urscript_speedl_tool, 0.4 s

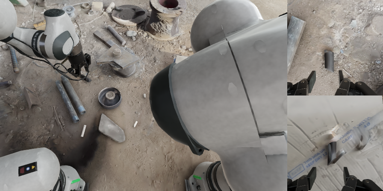R 370 662 402, 0 100 0, 69 0 -72, 56. L -299 690 521, 0 100 0, 53 0 85, 48. Camera 759, 3 87 49, 100 -4 0

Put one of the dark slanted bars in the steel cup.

speedl(in_tool([0.000, 0.000, 0.000, 0.00, 0.00, 0.00]), a=5) # right
rq_move(95) # right
speedl(in_tool([0.018, 0.002, 0.056, 0.00, -0.02, -0.02]), a=5) # left
rq_move(117) # left
